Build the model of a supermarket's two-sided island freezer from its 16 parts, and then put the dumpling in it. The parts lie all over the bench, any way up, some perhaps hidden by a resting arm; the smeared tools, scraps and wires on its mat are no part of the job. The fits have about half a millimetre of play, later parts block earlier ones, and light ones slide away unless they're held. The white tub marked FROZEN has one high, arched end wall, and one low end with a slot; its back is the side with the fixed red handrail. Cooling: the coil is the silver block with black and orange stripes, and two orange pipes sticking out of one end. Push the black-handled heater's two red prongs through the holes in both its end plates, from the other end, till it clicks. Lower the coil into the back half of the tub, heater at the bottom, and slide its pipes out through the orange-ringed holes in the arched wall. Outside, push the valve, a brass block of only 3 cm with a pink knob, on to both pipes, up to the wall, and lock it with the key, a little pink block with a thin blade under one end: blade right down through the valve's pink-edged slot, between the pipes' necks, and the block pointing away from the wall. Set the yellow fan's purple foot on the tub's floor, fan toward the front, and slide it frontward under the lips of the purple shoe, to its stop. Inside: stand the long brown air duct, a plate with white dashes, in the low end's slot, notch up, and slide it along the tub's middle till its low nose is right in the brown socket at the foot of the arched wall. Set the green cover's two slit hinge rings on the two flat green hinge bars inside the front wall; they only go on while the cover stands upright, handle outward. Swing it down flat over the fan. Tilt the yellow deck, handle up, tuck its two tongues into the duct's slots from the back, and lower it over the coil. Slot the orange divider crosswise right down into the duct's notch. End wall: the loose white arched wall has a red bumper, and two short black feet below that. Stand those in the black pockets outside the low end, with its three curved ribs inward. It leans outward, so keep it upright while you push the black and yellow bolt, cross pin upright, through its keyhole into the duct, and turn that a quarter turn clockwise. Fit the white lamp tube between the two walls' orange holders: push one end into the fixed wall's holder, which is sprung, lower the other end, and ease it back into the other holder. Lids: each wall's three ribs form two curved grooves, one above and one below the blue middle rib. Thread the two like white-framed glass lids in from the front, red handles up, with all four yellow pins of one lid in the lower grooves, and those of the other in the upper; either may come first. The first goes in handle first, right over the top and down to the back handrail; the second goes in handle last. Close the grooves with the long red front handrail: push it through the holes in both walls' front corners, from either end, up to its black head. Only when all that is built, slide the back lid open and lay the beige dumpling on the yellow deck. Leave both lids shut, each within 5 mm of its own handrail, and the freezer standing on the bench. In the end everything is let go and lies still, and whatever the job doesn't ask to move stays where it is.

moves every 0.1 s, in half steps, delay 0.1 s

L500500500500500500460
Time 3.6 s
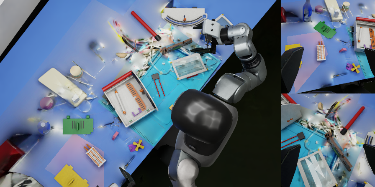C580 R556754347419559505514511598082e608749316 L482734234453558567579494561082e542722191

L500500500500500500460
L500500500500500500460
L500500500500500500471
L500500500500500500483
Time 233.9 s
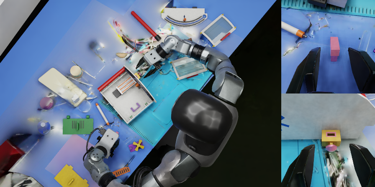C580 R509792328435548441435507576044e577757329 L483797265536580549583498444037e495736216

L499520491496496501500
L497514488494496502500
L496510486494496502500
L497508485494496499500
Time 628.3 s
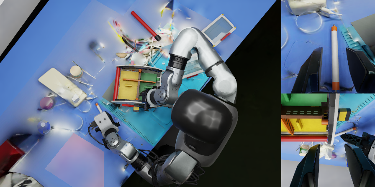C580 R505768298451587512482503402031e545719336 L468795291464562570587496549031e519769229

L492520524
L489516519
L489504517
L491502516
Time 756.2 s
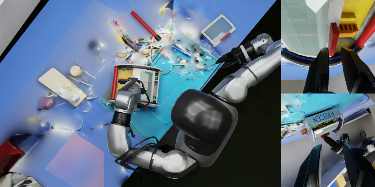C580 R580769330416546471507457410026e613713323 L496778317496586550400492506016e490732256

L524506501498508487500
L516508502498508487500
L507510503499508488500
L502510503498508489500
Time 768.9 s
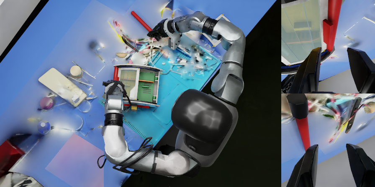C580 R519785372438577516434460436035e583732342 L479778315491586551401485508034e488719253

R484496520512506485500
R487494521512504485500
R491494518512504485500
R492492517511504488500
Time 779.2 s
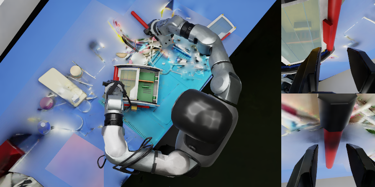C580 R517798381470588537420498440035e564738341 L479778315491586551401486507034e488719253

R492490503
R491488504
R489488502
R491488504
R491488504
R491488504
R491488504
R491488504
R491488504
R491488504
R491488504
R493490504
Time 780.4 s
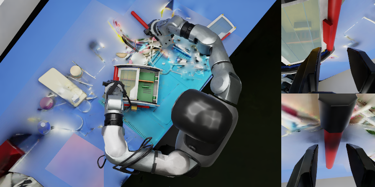C580 R517798381470588537420499440035e564738341 L479778315491586551401486507034e488719253

R495492503
R495494503
R495494503
R497494502
R497494502
R497494502
R499496503
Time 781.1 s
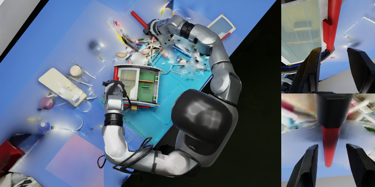C580 R516797381470588538420498440035e564738341 L479778315491586551401486507034e488719253

R498496504
R498496504
R499496503
R497496502
R497496502
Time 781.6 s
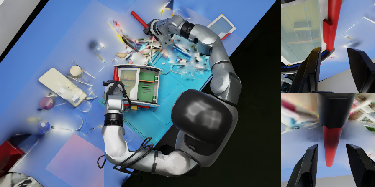C580 R516797381470588538420498440035e564738341 L479778315491586551401486507034e488719253

R499496503
R497496502
R498498501
R503502501499500498500
R503504501
R506506498
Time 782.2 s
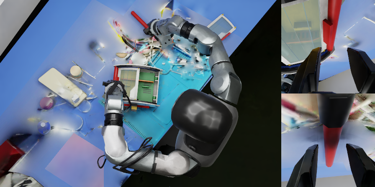C580 R517797382470588538420499440035e564738341 L479778315491586551401486507034e488719253

R502506496
R502506496499498498500
hold
hold
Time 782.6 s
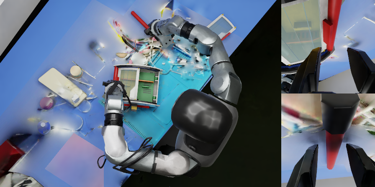C580 R517798381471588537420499440035e564738341 L479778315491586551401486507034e488719253

hold
hold
hold
hold
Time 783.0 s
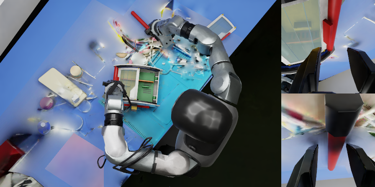C580 R518799381471588537420499440035e564738341 L479778315491586551401486507034e488719253

R499500498500500500465
R499500498500500500465
R499500498500500500480
R499500498500500500485
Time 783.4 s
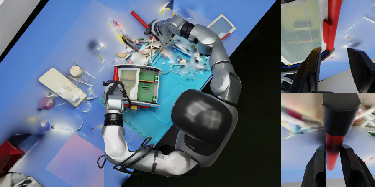C580 R517799381471588537420499440016e564738341 L479778315491586551401486507034e488719253

R499500498500500500485
R500500500500500500485
R502488499
R503476498
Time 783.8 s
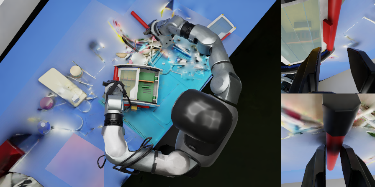C580 R517799381471588537420500440016e564738341 L479778315491586551401486507034e488719253

R503478498
R505478497
R505474497
R503478498
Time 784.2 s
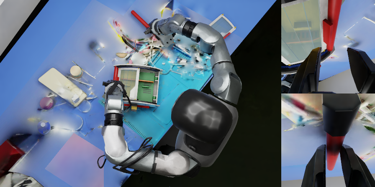C580 R518795381472588538421500439016e566737342 L479778315491586551401486507034e488719253

R501490497
hold
R504498502
R504498502
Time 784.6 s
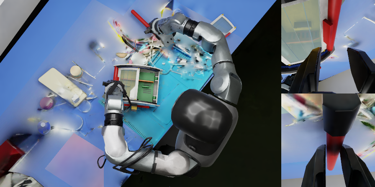C580 R518793380471588537421500439016e567736342 L479778315491586551401486507034e488719253

R504496502
R504496502
R504498502
R502498503
R503498505
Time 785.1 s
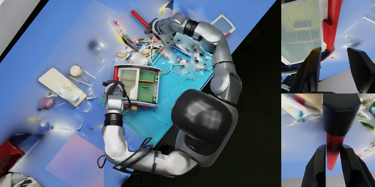C580 R518793380471588537421500439016e568736342 L479778315491586551401486507034e488719253

R503498505
R502496503
R502496503
R501496502
R501496502 L498492497512506489500
R501496502 L496482493526512478500
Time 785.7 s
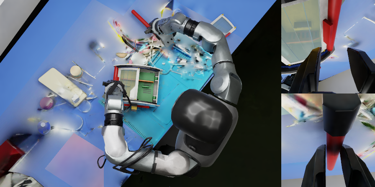C580 R518793380471588537421500439016e568736342 L479778315493586551401487508034e488720252

R502498503 L485472488537514476500
R502498503 L483466489541516478500
R502498503 L482466483543516481500
R503498505 L484466479544516480500
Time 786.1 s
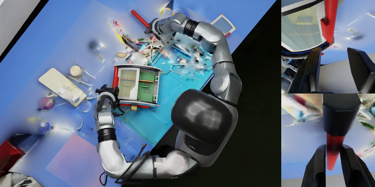C580 R518793380471588537421500439016e568736342 L477776312507576564401499511034e486722242

R502498503 L487464473544516480500e503508455
R502498503 L490462471544514480500e506508462
R502498503 L493470461541512478500
R502496503 L497474456539512476500
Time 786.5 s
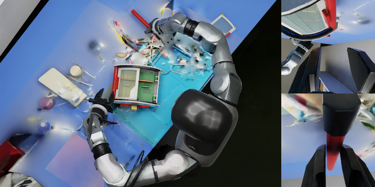C580 R518793380472588537421500439016e568736342 L475771306524553581403510522034e487725233

R502496503 L499474452539512476500
L499468452541510475500
L503468447537508473500
L504470445536506471500
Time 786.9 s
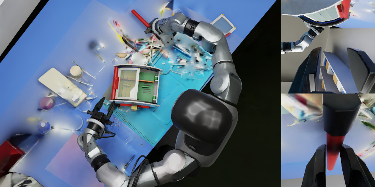C580 R518793380471588537421500439016e568736342 L477769298538530588408522532034e489730227

L507474442534504468500
L510478443531504467500
L514478445530500466500
L514480445526498463500
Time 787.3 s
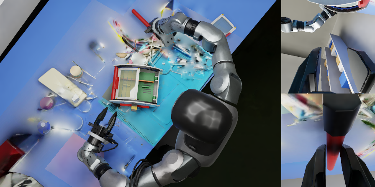C580 R518793380471588537420499439016e568736342 L480766289544507589414532540034e491735224

L515484447522492461500
L516488448519490461500
L514492450517486460500
L512494453514484460500
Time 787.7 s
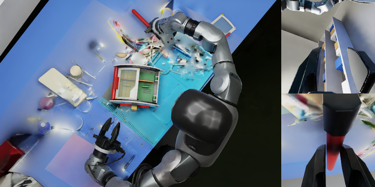C580 R518793380471588537420499440016e568736342 L484764279539483591423549542034e495738218

L516496458514484460500
L518498462516486458500
L524494467518490459500
L526486473522494461500
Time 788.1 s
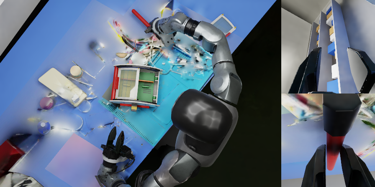C580 R518793380471588537420499440016e568736342 L487765271523468592434564539034e500740212

L533478481526496463500
L534476482526494463500
L529484483519488463500
L526494481512482461500
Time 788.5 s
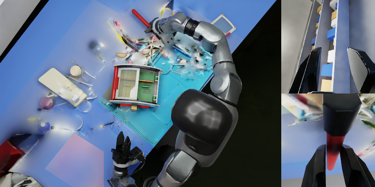C580 R518793380471588537420499440016e568736342 L492762268511453588446571545034e507745206

L519502482507474460500
L518504483502472460500
L518506488499470462500e550500471
L521506488499470462500e556500472
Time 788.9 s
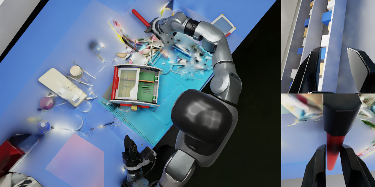C580 R518793380471588537420499440016e568736342 L497762264484449584459581542034e514745201

L522504493497468466500
L522500497497472471500
L518502498497480478500
L516504499496482479500
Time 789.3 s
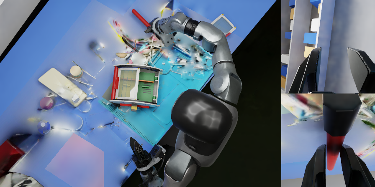C580 R518793380471588537420499440016e568736342 L499762263461455580467588534034e522745198

L519510499492480477500
L522510500492478474500
L522508500492474474500e554504491
L523506499490470471500e563506494
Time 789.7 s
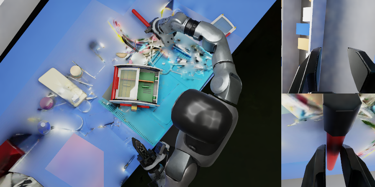C580 R518793380471588537420499440016e568736342 L501763263445463575474593527034e527745196

L519502499492478481500
L513498501496492491500
L512502499498500494500
L512504499499502491500
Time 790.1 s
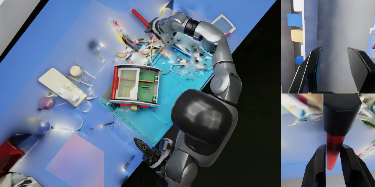C580 R518793380471588537420499440016e568736342 L501763263434469569477595521034e534746196

L512504499499500491500
L512504499499500491500
L513504498498500494500
L513504498498502494500
